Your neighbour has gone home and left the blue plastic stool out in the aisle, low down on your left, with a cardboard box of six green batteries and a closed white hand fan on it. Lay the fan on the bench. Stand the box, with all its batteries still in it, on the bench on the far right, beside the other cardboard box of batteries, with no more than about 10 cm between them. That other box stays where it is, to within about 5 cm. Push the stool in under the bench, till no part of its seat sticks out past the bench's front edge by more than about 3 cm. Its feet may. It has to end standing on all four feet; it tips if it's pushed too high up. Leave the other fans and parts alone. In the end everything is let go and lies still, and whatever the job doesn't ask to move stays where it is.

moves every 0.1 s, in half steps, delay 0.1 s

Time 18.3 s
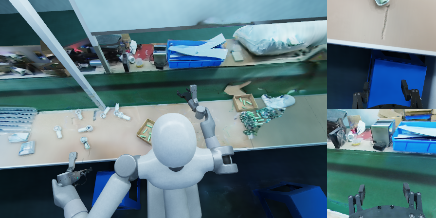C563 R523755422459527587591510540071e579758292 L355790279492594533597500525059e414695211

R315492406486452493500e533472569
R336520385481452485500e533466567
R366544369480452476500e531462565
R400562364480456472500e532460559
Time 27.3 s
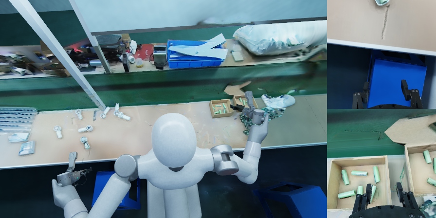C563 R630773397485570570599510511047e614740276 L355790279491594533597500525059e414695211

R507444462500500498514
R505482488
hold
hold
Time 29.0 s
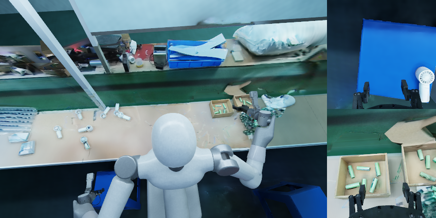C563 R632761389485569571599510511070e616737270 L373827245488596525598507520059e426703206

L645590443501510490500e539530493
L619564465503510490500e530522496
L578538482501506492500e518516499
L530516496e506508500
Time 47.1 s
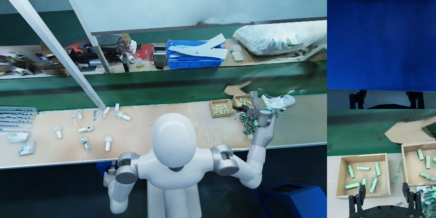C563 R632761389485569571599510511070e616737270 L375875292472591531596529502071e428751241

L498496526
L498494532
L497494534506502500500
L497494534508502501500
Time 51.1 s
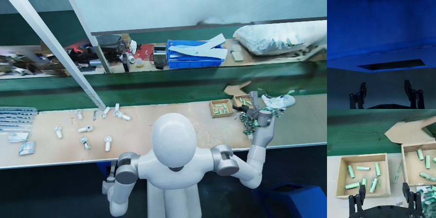C563 R632761389485569571599510511070e616737270 L375873287473585546596529502071e428749238

L500502496
hold
hold
hold
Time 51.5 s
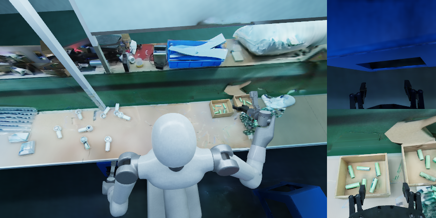C563 R632761389485569571599510511070e616737270 L375873287473585545596529502071e428749238

hold
hold
hold
hold
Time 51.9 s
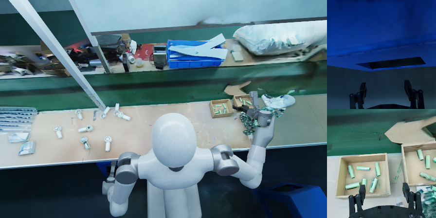C563 R632761389485569571599510511070e616737270 L375873287473585545596529502071e428749238

hold
hold
hold
hold
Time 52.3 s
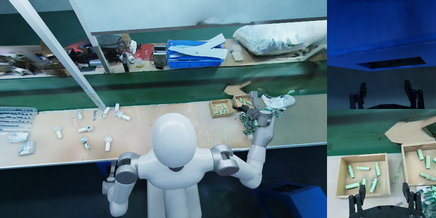C563 R632761389485569571599510511070e616737270 L375873287473585545596529502071e428749238

hold
hold
hold
hold
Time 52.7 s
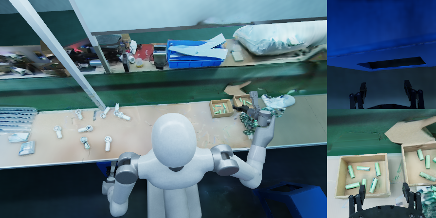C563 R632761389485569571599510511070e616737270 L375873287473585545596529502071e428749238

done
